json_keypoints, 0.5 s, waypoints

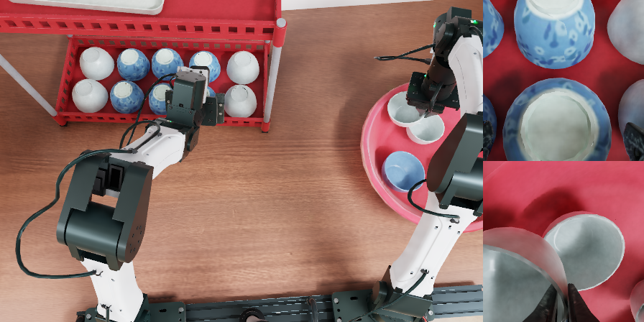R 398 -395 102, -9 -16 -98, -39 -90 18, 6. L 483 104 58, 70 -13 -70, -15 -99 4, 83. Camera 33 38 899, 33 -2 -95, -6 -100 0
{"right": {"points": [409.5, -376.4, 219.9, 403.2, -383.4, 99.5, 393.1, -406.7, 104.2]}, "left": {"points": [398.9, 119.4, 142.0, 475.0, 52.6, 59.5, 490.3, 154.9, 55.6]}}

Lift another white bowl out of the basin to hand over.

{"right": {"points": [409.5, -377.8, 226.2, 406.0, -386.3, 106.1, 397.8, -404.3, 109.3]}, "left": {"points": [379.0, 120.4, 168.2, 455.3, 54.3, 85.4, 469.8, 156.4, 81.5]}}
